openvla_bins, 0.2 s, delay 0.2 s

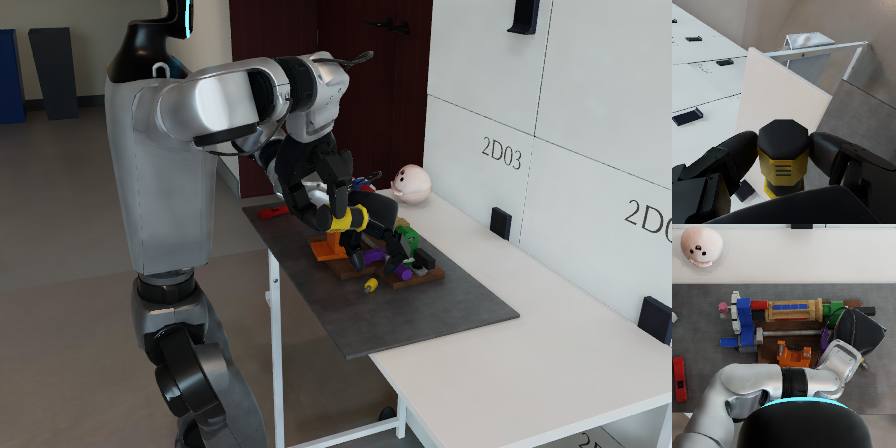R -7 -8 812, 43 90 -11, -52 35 78, 32, tips -16 65 127, -17 106 125, -50 44 59. L 62 70 1015, 1 91 41, 92 16 -37, 31, tips 10 64 124, 12 104 130, 46 41 54. Camera 514, 1 -92 -40

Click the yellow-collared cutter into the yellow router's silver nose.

128 128 128 128 128 128 0 128 128 128 128 128 128 128 128 128 128 128 128 128 128 128 77 128 128 128 128 128 128 128 128 128
